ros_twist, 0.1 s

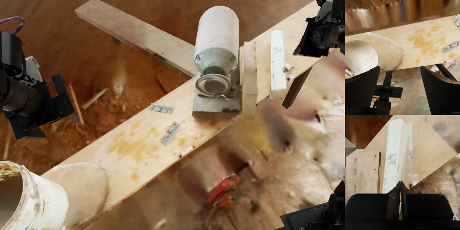R 455 -430 106, 73 -3 -68, -32 -90 -30, 0. L 347 265 230, 37 6 -93, 17 -99 1, 85. Camera 14 -8 670, 52 1 -85, -24 -96 -15

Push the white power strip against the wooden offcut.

right_twist: {linear: {x: 0.000, y: 0.000, z: 0.000}, angular: {x: 0.00, y: 0.00, z: 0.00}}
right_gripper: {position: 0.000}
left_twist: {linear: {x: 0.000, y: 0.000, z: 0.000}, angular: {x: 0.00, y: 0.00, z: 0.00}}
left_gripper: {position: 0.086}
